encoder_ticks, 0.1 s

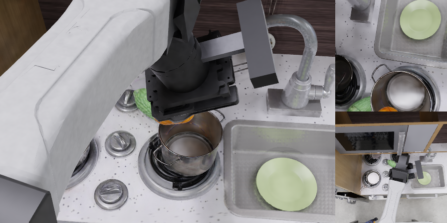R joints -16 95 86 -59 14 65, 355 -101 145, 28 -33 -90, -96 -16 -24, 29. Camera -5 -118 607, 60 4 -80, 7 -100 0
1869,3128,3025,1375,2204,2789,29

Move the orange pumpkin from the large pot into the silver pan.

2002,3120,3020,1317,2246,2899,22
